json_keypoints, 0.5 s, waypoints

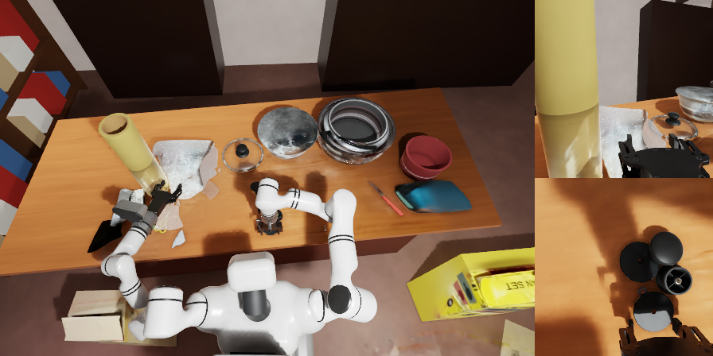R 300 -37 20, 0 0 -100, 0 -100 0, 61. L 432 318 167, 93 -27 -25, -27 -96 2, 62. Camera -109 -41 1102, 51 1 -86, -3 -100 -2
{"right": {"points": [299.7, -37.1, 140.2, 300.0, 3.1, 20.1, 299.9, -77.9, 20.4]}, "left": {"points": [320.8, 350.5, 197.3, 421.3, 279.0, 168.0, 443.6, 357.9, 166.7]}}

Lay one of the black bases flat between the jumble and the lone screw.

{"right": {"points": [319.7, -37.8, 131.2, 320.1, 2.5, 11.1, 320.0, -79.1, 11.4]}}
